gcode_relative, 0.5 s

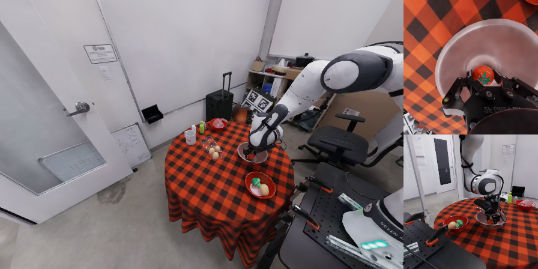R 529 -157 23, -1 0 -100, 40 92 0, 60. Camera 290 520 748, 58 -52 -63, -68 -73 -3

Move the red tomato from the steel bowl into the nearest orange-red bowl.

G91 G1 X-2.8 Y3.1 Z48.1 A0.0 B0.0 C0.0 S18.9
